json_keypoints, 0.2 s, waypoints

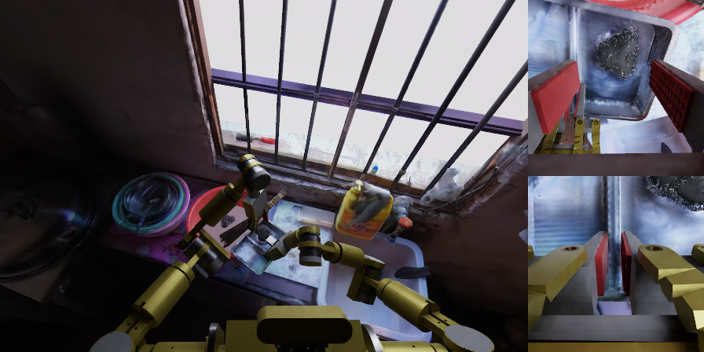R 393 50 338, 19 35 -92, 76 -64 -9, 10. L 480 76 413, -8 -11 -99, 85 -53 -1, 58. Camera -48 68 1396, 62 0 -78, 0 -100 0
{"right": {"points": [370.1, 8.7, 448.3, 381.7, 59.8, 339.3, 404.1, 40.7, 336.8]}, "left": {"points": [489.7, 89.5, 531.9, 513.5, 55.3, 412.8, 447.2, 96.2, 413.3]}}

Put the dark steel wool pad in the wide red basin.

{"right": {"points": [370.3, 8.9, 448.3, 385.6, 56.8, 338.9, 400.8, 43.9, 337.2]}, "left": {"points": [490.0, 87.8, 520.7, 515.6, 51.4, 401.7, 445.7, 96.4, 402.0]}}
